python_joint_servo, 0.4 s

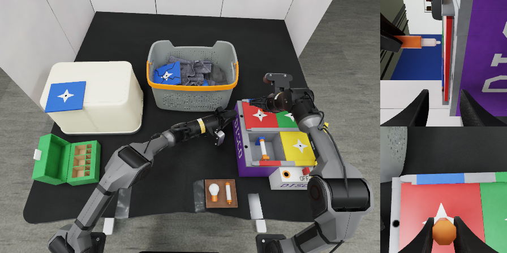R joints 2 102 -87 -4 47 5, 466 -298 207, 53 0 -85, -1 -100 0, 18. L joints -36 151 -111 45 -45 53, 465 -190 131, 37 -93 0, 1 1 -100, 29. Camera -4 -7 857, 50 -2 -87, 1 -100 2
right.servo_j([0.028, 1.778, -1.523, -0.070, 0.823, 0.087])
right.gripper.move(0.018)
left.servo_j([-0.635, 2.640, -1.936, 0.794, -0.784, 0.933])
left.gripper.move(0.029)

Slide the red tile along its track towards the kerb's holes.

right.gripper.move(0.000)
left.servo_j([-0.642, 2.648, -1.936, 0.783, -0.790, 0.940])
